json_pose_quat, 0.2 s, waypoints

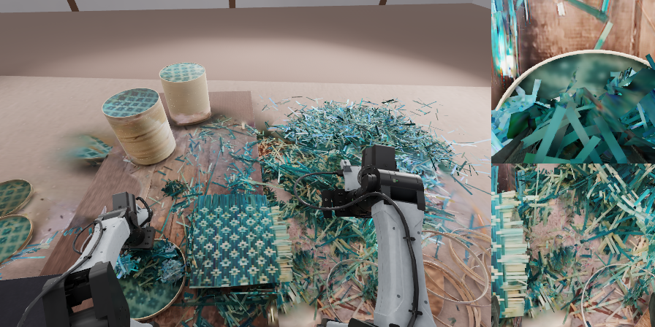R 277 -279 306, 44 1 -90, -1 -100 -2, 98. L 294 331 95, 23 13 -96, 4 -99 -12, 55. Camera -79 -11 847, 70 -1 -71, -3 -100 -1
{"right": {"position": [0.277, -0.279, 0.306], "rotation": [0.009, -0.974, 0.008, -0.225], "gripper": 0.098}, "left": {"position": [0.294, 0.331, 0.095], "rotation": [0.062, -0.991, -0.010, -0.117], "gripper": 0.055}}

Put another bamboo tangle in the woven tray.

{"left": {"position": [0.243, 0.358, 0.105], "rotation": [0.081, -0.988, 0.002, -0.133], "gripper": 0.049}}
